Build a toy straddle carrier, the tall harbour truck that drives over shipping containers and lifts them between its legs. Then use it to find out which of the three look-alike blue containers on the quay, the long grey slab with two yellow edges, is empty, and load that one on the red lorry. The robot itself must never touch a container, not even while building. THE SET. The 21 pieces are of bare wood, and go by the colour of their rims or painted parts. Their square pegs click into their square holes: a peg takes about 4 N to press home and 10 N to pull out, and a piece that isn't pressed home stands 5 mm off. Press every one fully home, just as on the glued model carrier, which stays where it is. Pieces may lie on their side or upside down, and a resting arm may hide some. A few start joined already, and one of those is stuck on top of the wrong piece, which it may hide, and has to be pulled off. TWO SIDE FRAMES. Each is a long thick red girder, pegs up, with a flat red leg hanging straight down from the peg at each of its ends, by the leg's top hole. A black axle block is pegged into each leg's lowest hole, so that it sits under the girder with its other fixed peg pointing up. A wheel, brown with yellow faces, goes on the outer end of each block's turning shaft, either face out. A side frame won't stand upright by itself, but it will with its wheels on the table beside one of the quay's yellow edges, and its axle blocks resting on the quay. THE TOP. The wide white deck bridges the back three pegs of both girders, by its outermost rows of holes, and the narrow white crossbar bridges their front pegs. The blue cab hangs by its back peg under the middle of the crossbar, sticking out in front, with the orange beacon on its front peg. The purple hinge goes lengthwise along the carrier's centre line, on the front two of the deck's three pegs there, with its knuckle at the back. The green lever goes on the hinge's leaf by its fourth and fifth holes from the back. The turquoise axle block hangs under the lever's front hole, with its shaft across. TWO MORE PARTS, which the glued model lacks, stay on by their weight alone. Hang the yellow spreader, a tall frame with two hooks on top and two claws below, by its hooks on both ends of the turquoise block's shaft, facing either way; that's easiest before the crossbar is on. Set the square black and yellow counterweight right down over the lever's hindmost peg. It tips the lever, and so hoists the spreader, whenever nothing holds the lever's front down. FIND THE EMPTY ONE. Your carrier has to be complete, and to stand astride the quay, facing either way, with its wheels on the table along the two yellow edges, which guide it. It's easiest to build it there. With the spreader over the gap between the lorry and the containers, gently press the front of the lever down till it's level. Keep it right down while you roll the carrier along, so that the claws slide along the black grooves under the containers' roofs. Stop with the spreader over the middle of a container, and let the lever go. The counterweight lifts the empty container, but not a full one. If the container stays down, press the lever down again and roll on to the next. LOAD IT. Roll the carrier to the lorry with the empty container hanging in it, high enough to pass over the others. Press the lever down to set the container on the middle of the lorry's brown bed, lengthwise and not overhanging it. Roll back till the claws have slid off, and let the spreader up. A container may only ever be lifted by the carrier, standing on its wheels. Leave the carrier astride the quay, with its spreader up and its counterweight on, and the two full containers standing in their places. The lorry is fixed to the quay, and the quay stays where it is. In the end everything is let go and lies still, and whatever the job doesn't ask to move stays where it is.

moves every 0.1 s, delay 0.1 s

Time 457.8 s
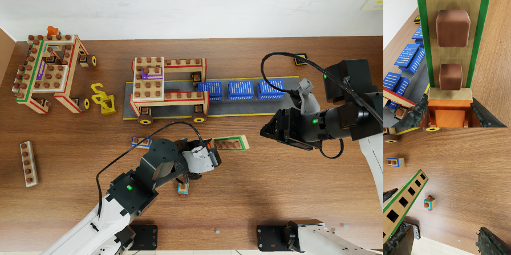C569 R545632296450585513584552485054 L512648294576541550536538415030

R473494499467521524500 L504483493505505485490
R474493499468520522500 L504487493504506487490
R475494499470517519500 L504487493504506488490
R475494498471515518500 L503488493504506489490
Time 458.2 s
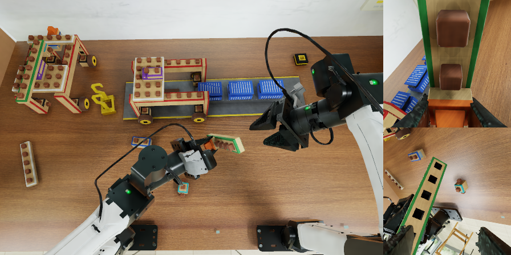C569 R538633297434575498566557451054 L513643294582524551539541418030

R477496496473514515500 L503492493502505492490
R478499494473512514500 L502496494499504495490
R480500493475511512500 L502497494498503497490
R480503492475509511500 L502496495498503497490
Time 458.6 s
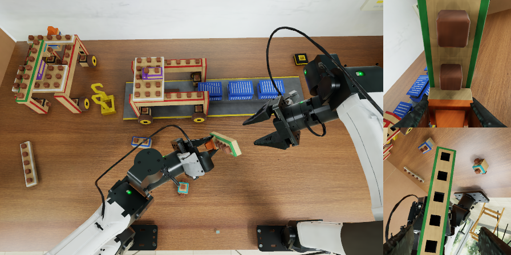C569 R533632298424565491550549428054 L513642294585517550540542418030

R478504490481506509500 L502495495499502497490
R476504488487504507500 L502495495499502497490
R481503492491502505500 L501496496499502498490
R488500494493502504500 L501496496
